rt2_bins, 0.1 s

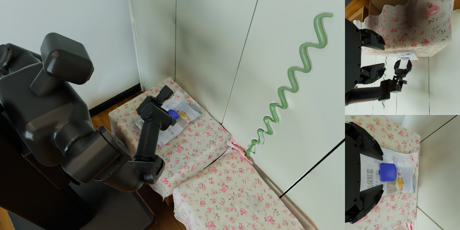R 457 29 39, 53 3 -85, 5 -100 -1, 82. L 159 65 46, 94 -33 -9, 8 -3 100, 48. Camera -26 -575 1174, 37 43 -82, 76 -65 0

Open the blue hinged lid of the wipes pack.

0 129 128 126 128 128 128 7 128 126 121 126 123 128 114
